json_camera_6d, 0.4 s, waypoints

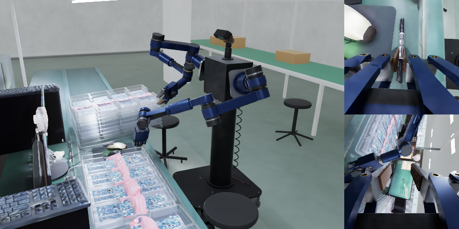R -78 -87 1806, -54 47 -70, -4 -84 -54, 40. L -208 205 1885, -18 67 72, 93 -12 35, 8. Camera 859, 0 -94 -34
{"right": {"position": [-0.078, -0.087, 1.806], "rotation": [0.840, 0.268, -0.472, -0.035, -0.841, -0.540], "gripper": 0.040}, "left": {"position": [-0.208, 0.205, 1.885], "rotation": [-0.324, -0.734, 0.597, 0.928, -0.125, 0.351], "gripper": 0.008}}

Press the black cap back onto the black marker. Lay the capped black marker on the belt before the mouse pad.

{"right": {"position": [-0.081, -0.085, 1.806], "rotation": [0.837, 0.264, -0.478, -0.044, -0.840, -0.541], "gripper": 0.040}, "left": {"position": [-0.208, 0.205, 1.885], "rotation": [-0.323, -0.734, 0.598, 0.929, -0.124, 0.350], "gripper": 0.020}}
